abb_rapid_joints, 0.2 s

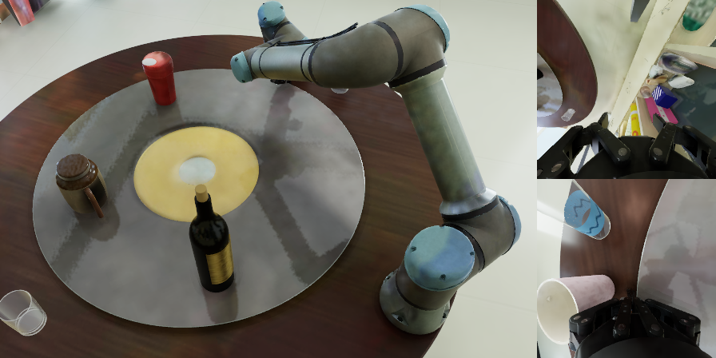R joints -150 -137 -75 -51 73 -24, 205 -1085 21, -19 -25 -95, 57 76 -31, 0. L joints -75 -53 -112 -77 81 14, 368 226 428, 49 -1 -87, 0 100 -1, 88. Camera 359 103 980, -5 -63 -77, -100 8 0
T_ROB_R: MoveAbsJ [-149.7,-137.0,-74.5,-51.3,72.9,-23.7], vmax, fine, tool0;
T_ROB_R: g_MoveTo 0.0;
T_ROB_L: MoveAbsJ [-74.6,-52.9,-112.5,-76.8,81.4,13.9], vmax, fine, tool0;
T_ROB_L: g_MoveTo 87.6;

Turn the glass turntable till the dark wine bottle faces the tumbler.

T_ROB_R: MoveAbsJ [-150.1,-135.3,-77.4,-50.4,73.1,-22.0], vmax, fine, tool0;
